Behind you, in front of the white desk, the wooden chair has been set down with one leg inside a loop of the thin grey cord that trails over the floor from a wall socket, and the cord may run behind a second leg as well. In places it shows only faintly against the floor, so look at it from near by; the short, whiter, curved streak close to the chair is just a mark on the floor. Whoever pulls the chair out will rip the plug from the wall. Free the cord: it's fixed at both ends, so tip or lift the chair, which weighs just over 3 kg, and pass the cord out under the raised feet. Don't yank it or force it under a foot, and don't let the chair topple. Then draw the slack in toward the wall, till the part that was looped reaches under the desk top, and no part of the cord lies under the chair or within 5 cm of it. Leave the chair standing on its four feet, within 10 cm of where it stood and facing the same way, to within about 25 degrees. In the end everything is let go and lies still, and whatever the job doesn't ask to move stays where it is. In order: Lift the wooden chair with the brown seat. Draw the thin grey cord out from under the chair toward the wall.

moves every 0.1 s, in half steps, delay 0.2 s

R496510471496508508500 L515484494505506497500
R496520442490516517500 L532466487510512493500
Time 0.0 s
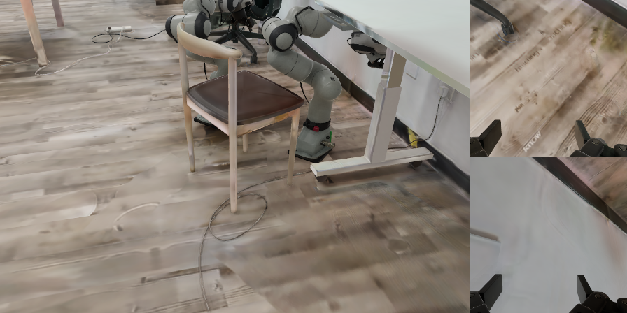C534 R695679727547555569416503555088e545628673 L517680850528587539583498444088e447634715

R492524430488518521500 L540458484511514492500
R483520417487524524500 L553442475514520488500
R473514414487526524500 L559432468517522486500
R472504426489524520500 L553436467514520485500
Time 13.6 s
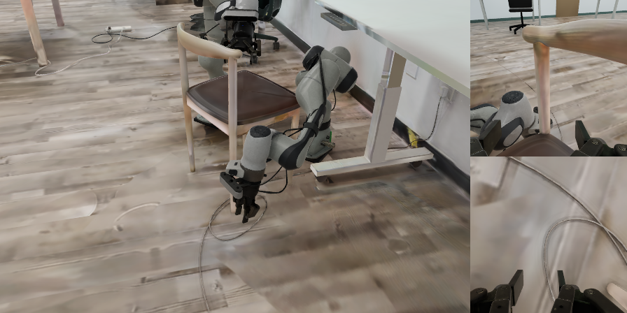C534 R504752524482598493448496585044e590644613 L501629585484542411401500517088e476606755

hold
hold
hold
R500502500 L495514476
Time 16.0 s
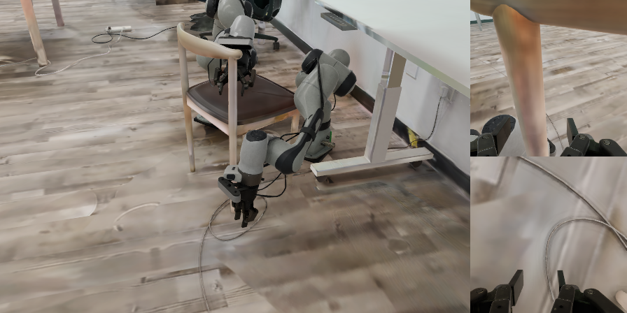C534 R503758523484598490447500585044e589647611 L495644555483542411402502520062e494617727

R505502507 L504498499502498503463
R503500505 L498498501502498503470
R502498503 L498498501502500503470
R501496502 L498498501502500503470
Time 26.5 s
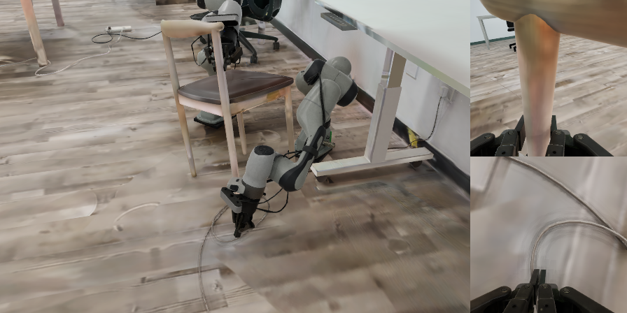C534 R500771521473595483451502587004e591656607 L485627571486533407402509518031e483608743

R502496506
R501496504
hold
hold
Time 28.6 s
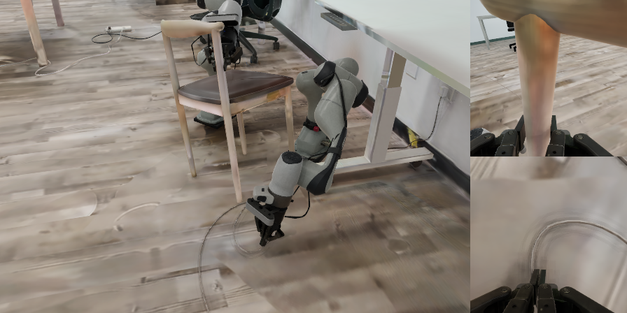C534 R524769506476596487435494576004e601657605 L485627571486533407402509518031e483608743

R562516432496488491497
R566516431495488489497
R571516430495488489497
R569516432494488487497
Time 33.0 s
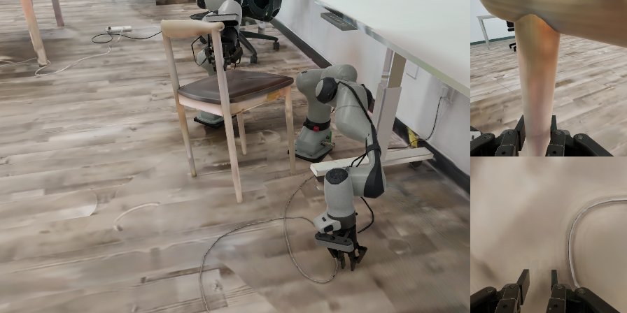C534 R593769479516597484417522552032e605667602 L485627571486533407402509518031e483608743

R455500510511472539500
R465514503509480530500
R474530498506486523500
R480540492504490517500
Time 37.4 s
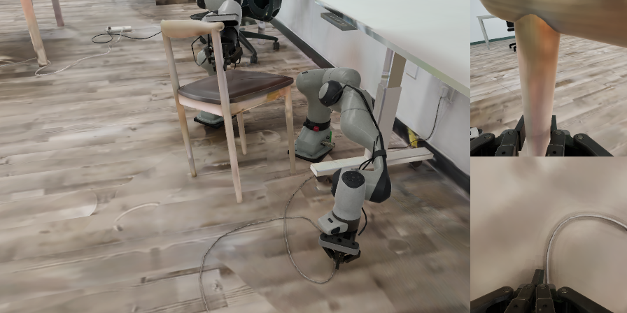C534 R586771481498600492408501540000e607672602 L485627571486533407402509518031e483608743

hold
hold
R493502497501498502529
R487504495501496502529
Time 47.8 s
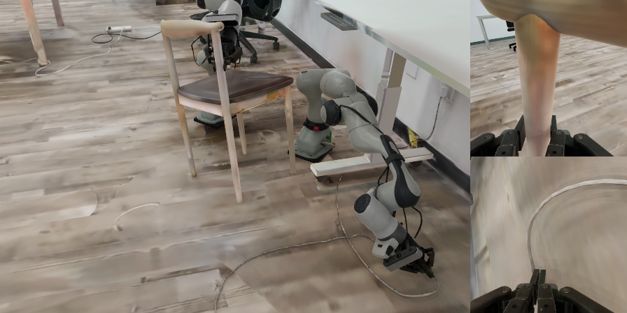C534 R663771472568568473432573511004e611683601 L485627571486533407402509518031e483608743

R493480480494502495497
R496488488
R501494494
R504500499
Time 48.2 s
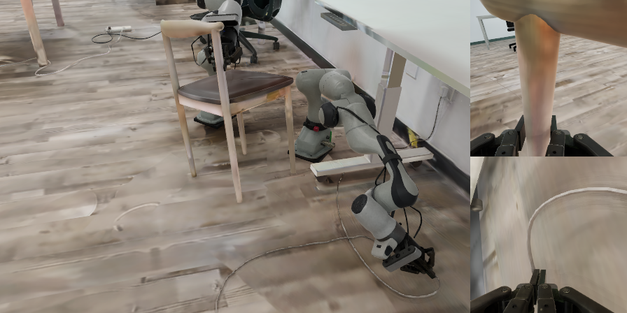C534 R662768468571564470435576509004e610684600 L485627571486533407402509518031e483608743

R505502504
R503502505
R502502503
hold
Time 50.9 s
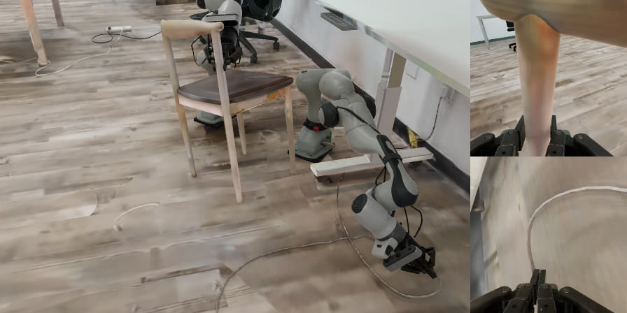C534 R663768468571564469435576509004e610684600 L485627571486533407402509518031e483608743

L507508490
L515514480501500502490
L528526460505500504490
L543538440506500505490
L557550421509500509490
L562562407510502510490
L557568401509502509490
L545570404509504509490
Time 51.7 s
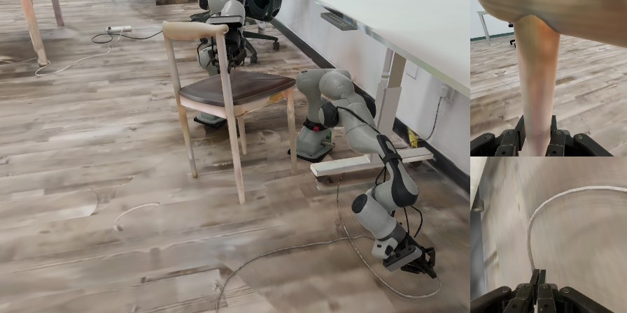C534 R663768468571564470435576509004e610684600 L490629567487536408402507517031e486610740

L526560423506504505490
L514556434506504505490
L506552442505504504490
L499548450507504503490
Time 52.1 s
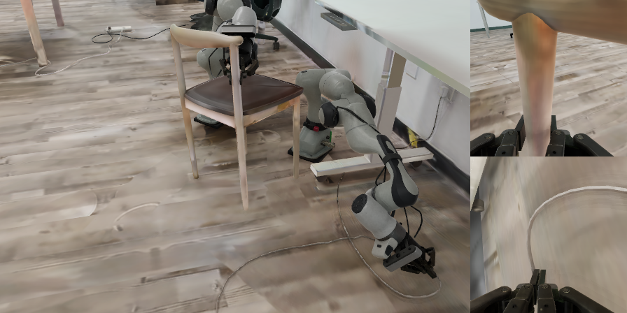C534 R663768468571564470435576509004e610684600 L499635558486539409401503517031e493615731

L495546452506504501490
L493544456506504501490
L490544458503504500490
L488542459
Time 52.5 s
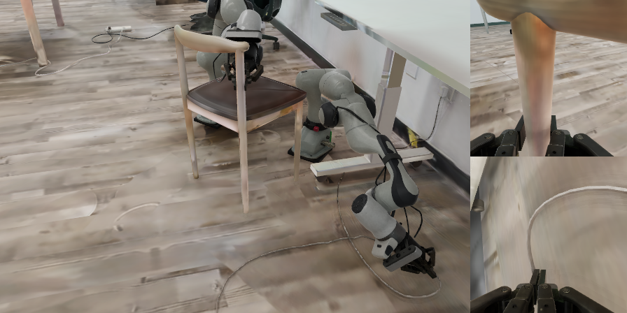C534 R663768468571564470435576509004e610684600 L503638553485541410401501517031e495618726

L483540463
L483540463503506500490
L483540463504506499490
L482540464504506499490
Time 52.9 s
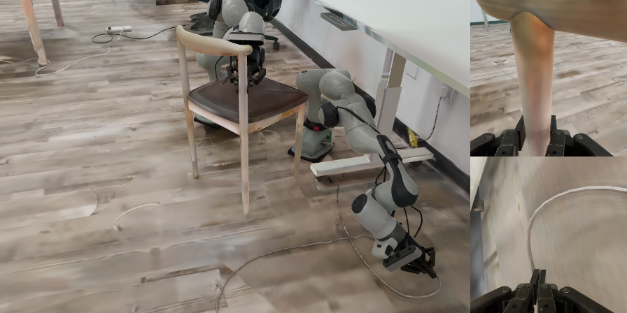C534 R663768468571564470435576509004e610684600 L504639552485541410401500517031e496619724

L480536468
L478534472
L474532474
L474530477
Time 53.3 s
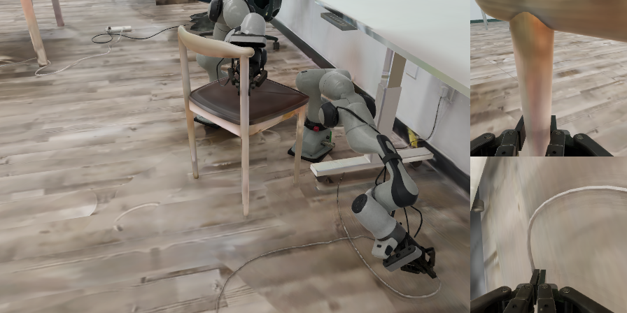C534 R663768468571564469435576509004e610684600 L506640550484542410401499517031e497621722

L474530477
L474530477
L474530477
L474530477
L476534473
L480538468
L482542464
L482544464
L482546464
L482548464
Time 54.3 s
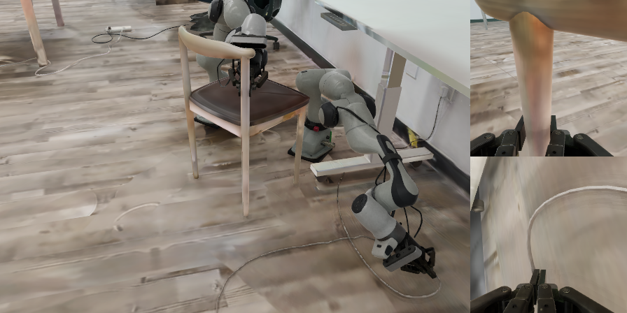C534 R663768468571564469435576509004e610684600 L506641549484542410401499517031e497621722

L479546466
L476544470
L475542471
L472540474
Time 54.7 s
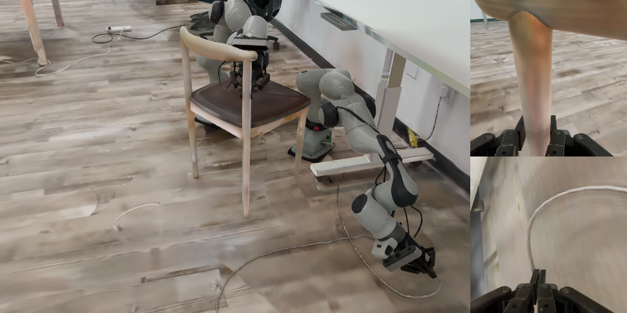C534 R663768468571564469435576509004e610684600 L507642548484541410401499517031e498622720

L471540476
L471538476502504496490
L471538476502504496490
L471538476502504496490
L471538476
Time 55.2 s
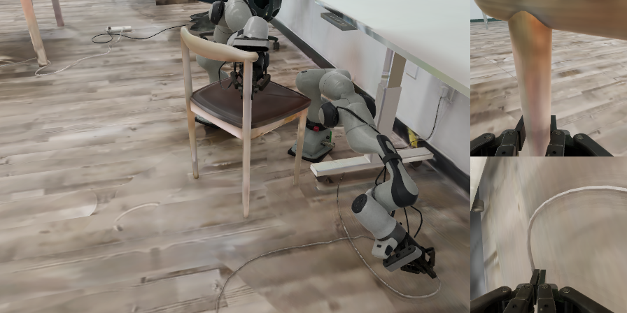C534 R663768468571564469435576509004e610684600 L508642547484541410401499517031e498623720

L469538478
R500500497500500500527 L469538478502506499540
R500500497500500500527 L469538478502506499540
R500500497500500500527 L469538478502506499540
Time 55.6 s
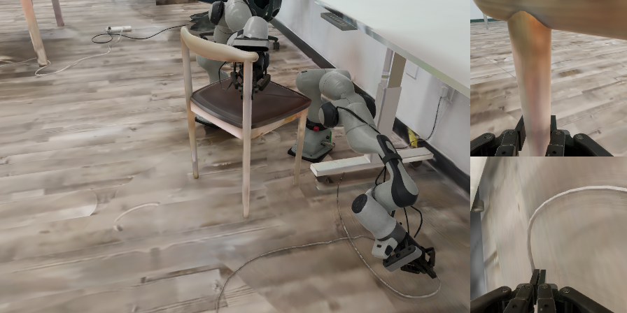C534 R663768468571564469435576509004e610684600 L508643547485542410401499517031e498623720

R500500500500500500514 L469542478503506498540
L475548478503504498536
L486544480503502498523
L500532486502500499510
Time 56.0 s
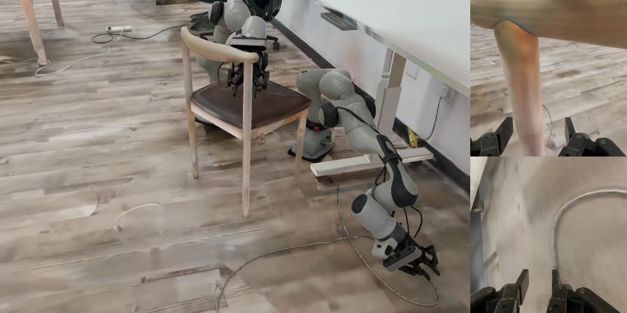C534 R663768468571564469435576509031e610684600 L505642547483541410402500518072e498623719

L507514490
L508498494
L504490499
L501490502
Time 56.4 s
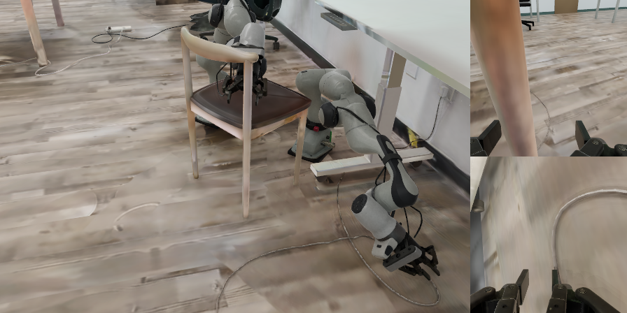C534 R663768468571564469435576509031e610684600 L504649544483543411402500519088e498625717

L498494504
L498500504
L498502504
R492488503502500503500 L502492523
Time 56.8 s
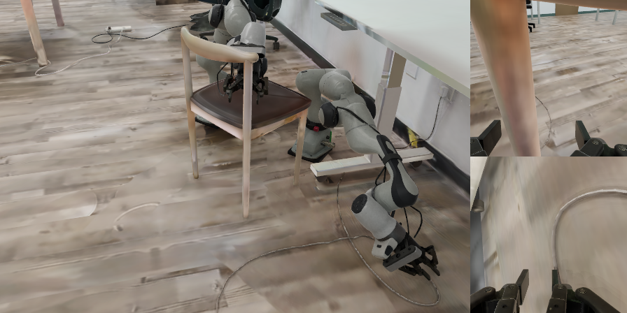C534 R663768468571564469435576509031e610684600 L504647544483542411402500518088e498626716

R483476507503500505500 L507480544
R476460512504500509500 L510468569
R472448515506500513500 L511462588
R472448522509498516500 L509466596
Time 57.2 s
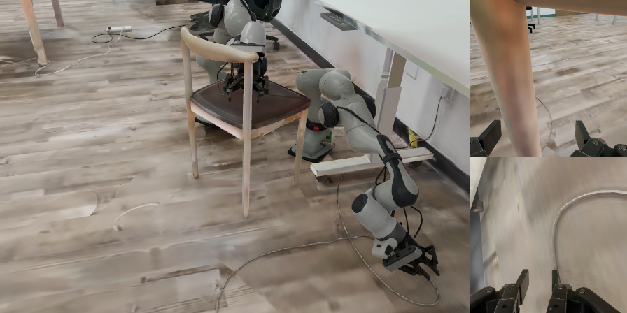C534 R662767468570565469435575509031e610683600 L505646545484541410402501519088e498625717

R474456528510498515500 L503478591
R479466529510498515500 L497490583507502503500
R484478529509500513500 L495500572507502503500
R485486528508500511500 L493504563507502503500
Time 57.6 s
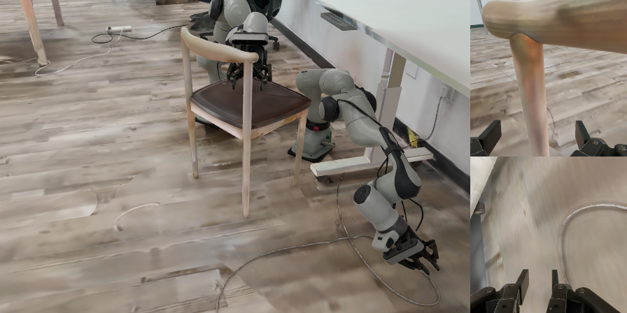C534 R659759468566569471431571510031e610677601 L508638554484540410402502518088e497619726

R488490525507500510500 L495506555505502504500
R488492525505498511500 L493506549505502504500
R487492524505498511500 L492504547505502504500
R487490524507500510500 L492504547505502504500
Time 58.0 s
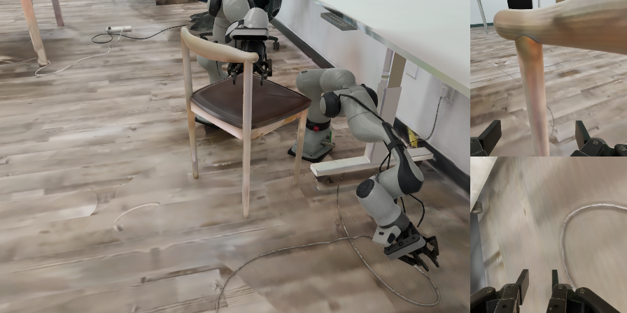C534 R658757468564571472429569511031e610674601 L508637558484540410402502518088e496616730

R489488522507500510500 L492502547505502504500
R489490522506500508500 L493504542505500504500
R491492521505500507500 L492506537505500504500
R491496521505500507500 L490508531505500504500
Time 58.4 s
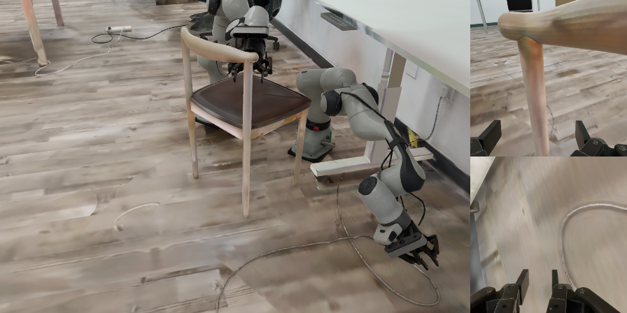C534 R658756469562573472427567512031e611673602 L509636561484541410402502518088e495614732

R489498520503500505500 L491510529505502507500
R489498520503500505500 L492510527505502507500
R489498520503500505500 L492510527503502505500
R491498519 L493506525
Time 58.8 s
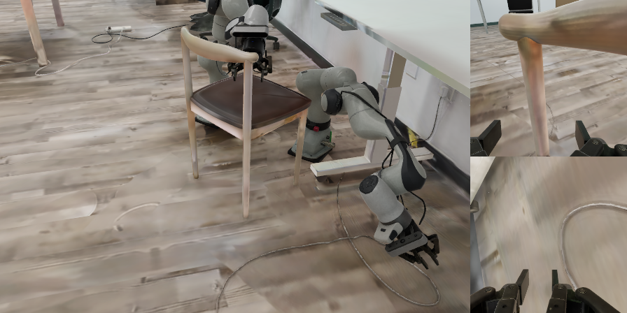C534 R658755469562574473426566512031e611672602 L509636562484541410402502518088e494614734

R495502518 L494504519
R499508516 L495502511
R503514510 L498500504
R502512503
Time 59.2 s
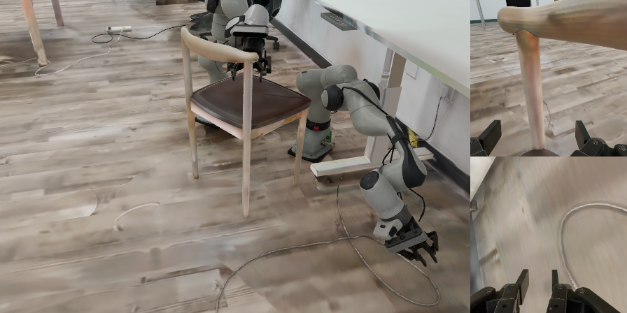C534 R657753470560575473425565513031e611668603 L508637565483542411402500519088e493612736

R503508498 L502500496
R503502493 L504498495
R503498490 L503498493
R503498490 L501498494
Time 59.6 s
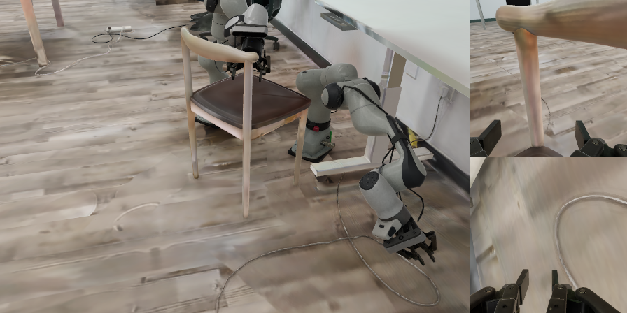C534 R656755472560576475424564514031e611667603 L507637566483542411402500519088e493612737

R503498490 L501498494
R503498490 L500498493
R503500493 L500498493
R503500493 L501498494
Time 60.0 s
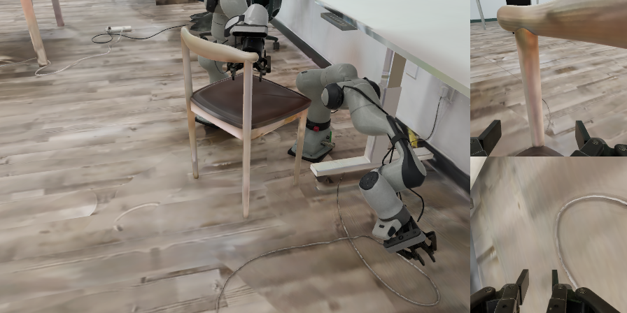C534 R657755472560576474425564514031e611667603 L508637566483542411402500519088e493612737

R503500493 L500498493
R501500494 L501498494
R501502494 L501498494
R500504497 L501500494
R500504497 L501500494
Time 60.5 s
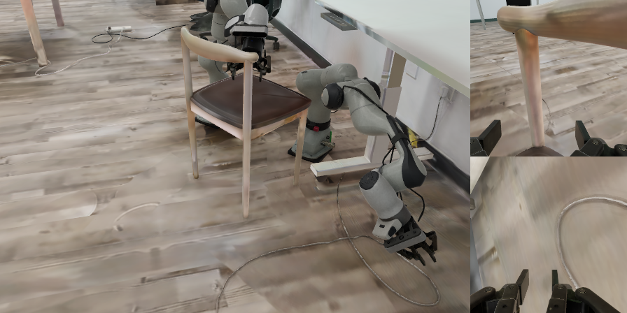C534 R657755472560575474425565514031e612667603 L508637566483542411402500519088e493612737

L499502496
L499502496
L498500497
hold
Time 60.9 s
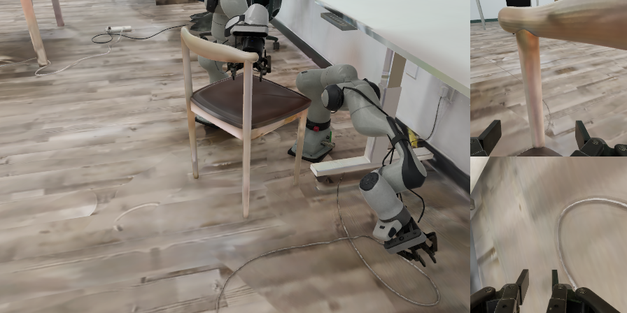C534 R657755471560575474425565513031e612668603 L508637566483542411402500519088e493612736

hold
hold
hold
hold
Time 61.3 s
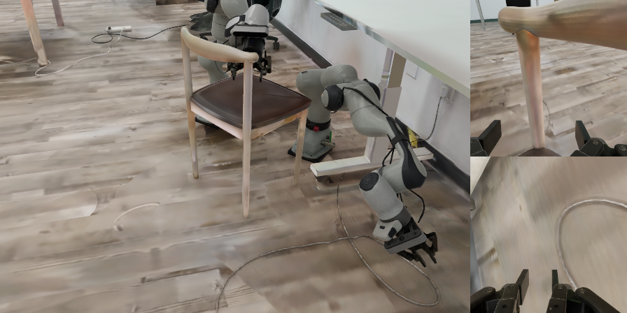C534 R657755471560575473425565513031e612668602 L508636565482542411402500519088e493612736

hold
hold
hold
hold
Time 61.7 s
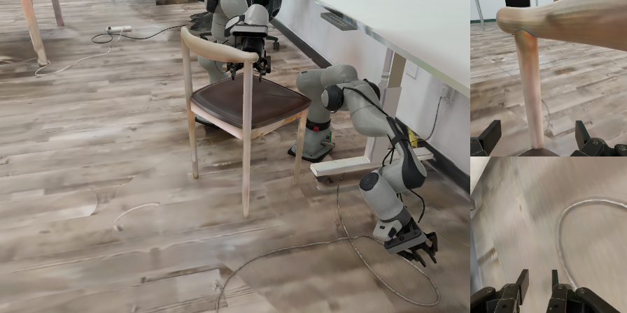C534 R657755471560575473425565513031e612668602 L507636565482542411402500519088e493612736

hold
hold
hold
hold
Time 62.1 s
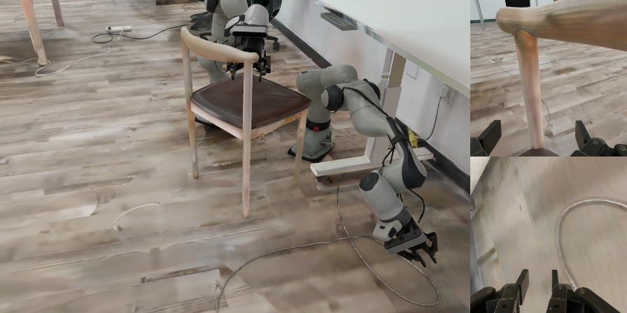C534 R657755471560575473425565513031e612668602 L507636565482542411402500519088e493612736

hold
hold
hold
hold
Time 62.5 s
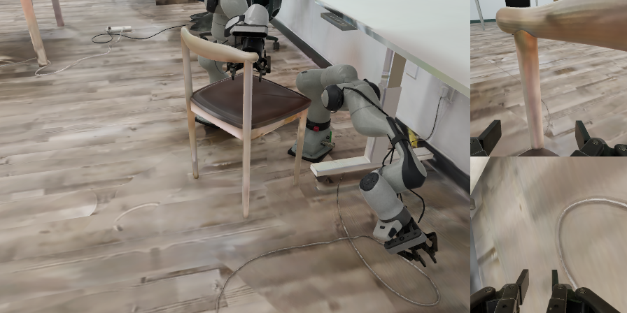C534 R657755471560575474425565513031e612668602 L507636565482542411402500519088e493612736

hold
hold
hold
hold
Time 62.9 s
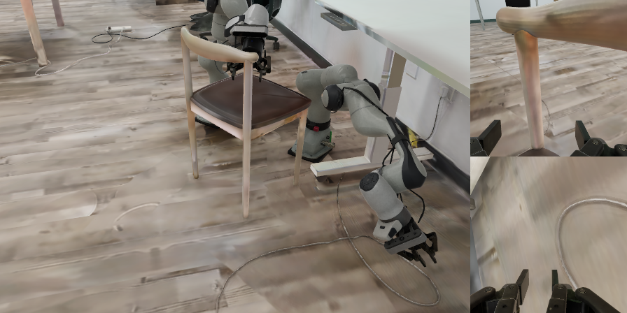C534 R657755471560575474425565513031e612668602 L507636565482542411402500519088e493612736

done
